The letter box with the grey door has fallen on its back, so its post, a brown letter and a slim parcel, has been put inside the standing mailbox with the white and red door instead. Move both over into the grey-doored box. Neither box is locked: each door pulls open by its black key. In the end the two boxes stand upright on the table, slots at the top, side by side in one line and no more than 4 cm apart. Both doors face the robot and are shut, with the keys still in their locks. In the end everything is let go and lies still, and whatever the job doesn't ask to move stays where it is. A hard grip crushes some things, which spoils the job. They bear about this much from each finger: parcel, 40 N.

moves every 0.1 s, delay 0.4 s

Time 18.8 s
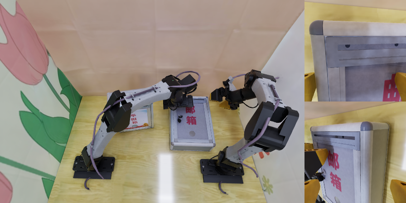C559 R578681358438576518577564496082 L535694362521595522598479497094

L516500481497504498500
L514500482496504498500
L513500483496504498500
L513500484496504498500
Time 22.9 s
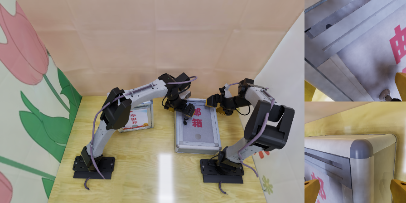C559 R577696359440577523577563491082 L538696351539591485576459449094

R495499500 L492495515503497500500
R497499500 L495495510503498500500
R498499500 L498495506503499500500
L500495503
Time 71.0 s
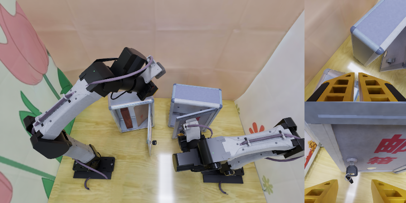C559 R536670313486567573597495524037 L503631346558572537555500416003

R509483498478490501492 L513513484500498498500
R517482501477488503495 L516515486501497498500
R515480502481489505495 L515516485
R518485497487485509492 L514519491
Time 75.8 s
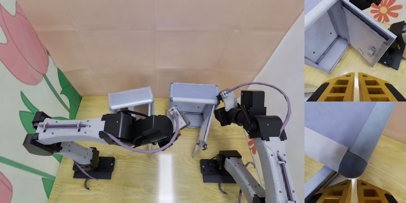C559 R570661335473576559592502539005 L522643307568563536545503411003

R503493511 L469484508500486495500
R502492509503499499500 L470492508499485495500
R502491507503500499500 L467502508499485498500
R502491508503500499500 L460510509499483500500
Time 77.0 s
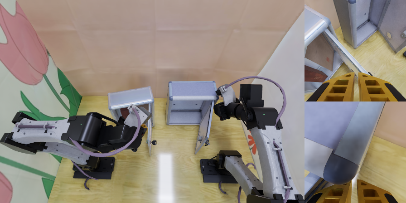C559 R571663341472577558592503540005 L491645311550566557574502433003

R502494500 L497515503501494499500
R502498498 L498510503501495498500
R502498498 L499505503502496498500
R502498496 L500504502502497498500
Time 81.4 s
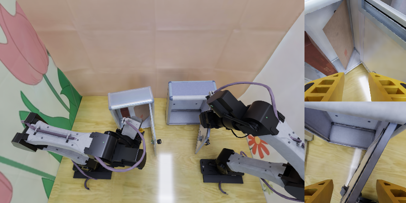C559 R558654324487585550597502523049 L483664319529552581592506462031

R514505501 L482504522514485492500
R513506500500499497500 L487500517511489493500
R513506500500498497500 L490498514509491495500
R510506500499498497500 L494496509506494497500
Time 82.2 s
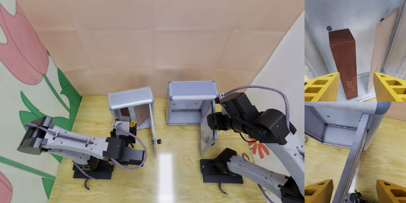C559 R565655324486584553598503520049 L471672330507526596600503492040

R495493500 L496497503
R492484502 L497498502
R490476505 L498498501
R500473507502504500500 L499499501
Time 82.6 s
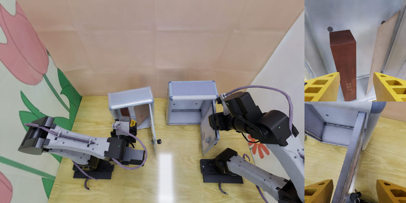C559 R567655323486584553598503522049 L471672331506523597600500493040

R510472507503505501500
R520477507504504501495
R521483506503502500495
R518490504502499498492
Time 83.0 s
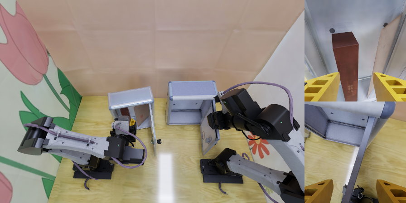C559 R564650322486585550597502524049 L470672332505523597600500495040

R513491502502496498492
R506494501501495499492
R505494500501495499492
R504495501501496499492
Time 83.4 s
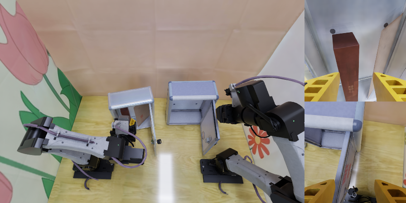C559 R571643325490584554599503514043 L470672332505523597600501495040

R505495502501497499492
R505496502501498499492
R506496502501498499492
R506496502501498499492
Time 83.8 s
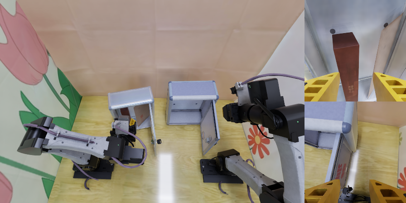C559 R575641325491583554599502514033 L470672332505523597600501495040

R504497502501498500492
R500498502500497500492
R498499502500497500494
R498499502
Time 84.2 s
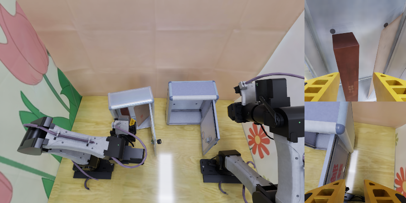C559 R578640325492583556599501513019 L470672332505523597600501495040

R499499502
R499499502
R500499502
hold
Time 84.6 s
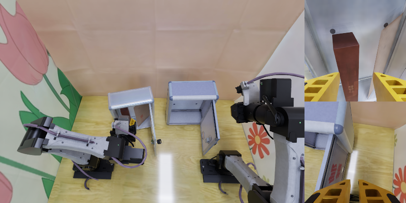C559 R579640325491582556599501514007 L470672332505523597600501495040

hold
hold
hold
hold
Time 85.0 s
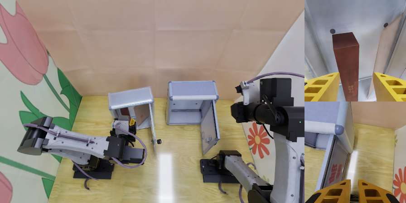C559 R579639325491582556599501515007 L470672332505523597600501495040

L499499502500498500500
L498498504500496500500
L498498505500496500500
L500497506500495498500
L502495506500495497500
L503494506500495497500
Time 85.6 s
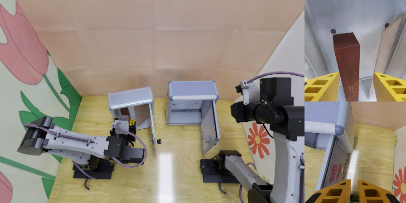C559 R579639326491582556599501515007 L470672332504523597600502496040

L502494505500496498500
L502495506500496498500
L503496506500496498500
L504497507500496498500
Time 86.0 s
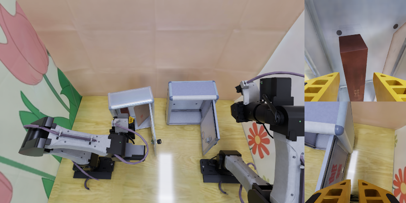C559 R579639326491582556599501515007 L468672334499523597600503501040

L504497508
L503497509
L501497505
L499499502500501506500
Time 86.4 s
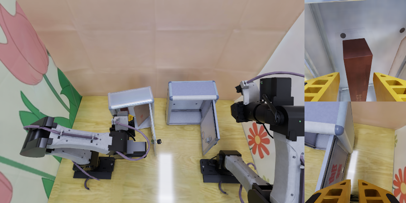C559 R579639326491582556599501515007 L467671336494523597600502506040

L499503500500501505500
L499503500500500504500
L499502500
hold
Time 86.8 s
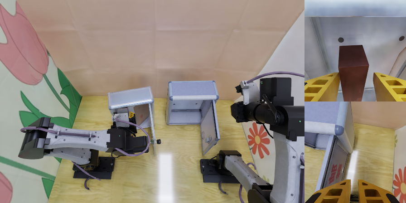C559 R579639326491582556599501515007 L468670339493523597600497508040

hold
hold
hold
hold
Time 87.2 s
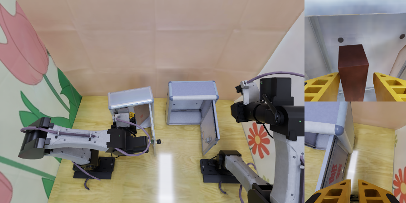C559 R579639326491582556599501515007 L468670339492523597600500508040

hold
hold
hold
L502500501
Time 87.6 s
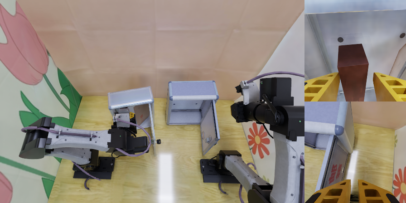C559 R579639326491582556599501515007 L468670339492522597600501508040

L503500503
L504500504
L504500504
L503500504
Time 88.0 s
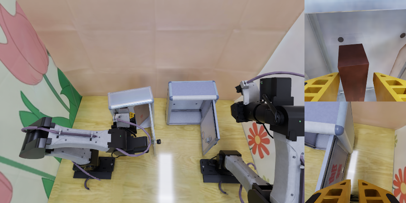C559 R579639326491582556599501515007 L468670339492522597600501508040

L503500505
L501500506
L499500507499501503500
L498499504498502503500
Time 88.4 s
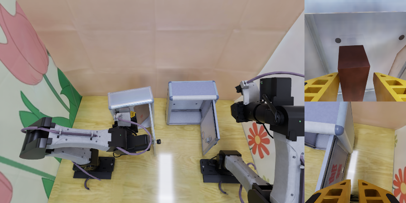C559 R579639326491582556599501515007 L469670340492522597600499509040

L499500501498502504500
L501501500498502503500
L502502500
L502502500
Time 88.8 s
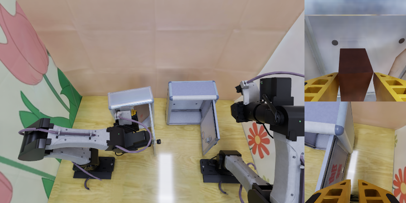C559 R579639326491582556599501515007 L470670342491521597600498510040

L502502499
hold
hold
hold
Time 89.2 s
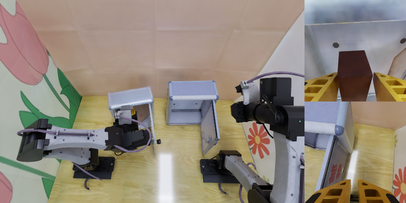C559 R579639326491582556599501515007 L469670343491521597600501509040

hold
hold
hold
L500499500500500500495
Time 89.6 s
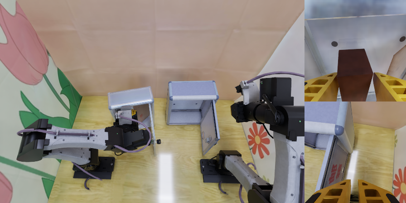C559 R579639326491582556599501515007 L470671343492522597600502508040

L500499500500500500495
L500499500500500500491
L500499500500500500491
L500499500500500500491
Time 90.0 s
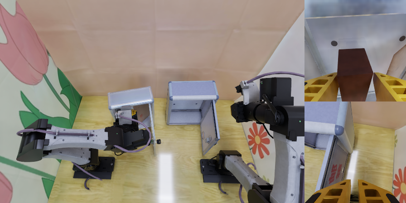C559 R579639326491582556599501515007 L470671342492522597600501508040

L500499500500500500494
L500499500500500500495
L500499500500500500495
L500499500500500500506
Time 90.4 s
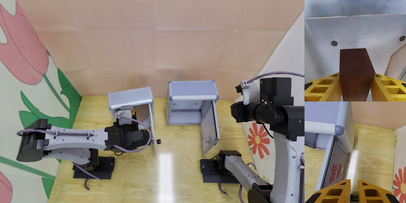C559 R579639326491582556599501515007 L470671342492523597600501508030

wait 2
L501498500
L501497500
L501492500
L501488500
L503484500
L504480500502501497500
L504480500502501496500
L503481499502501497500
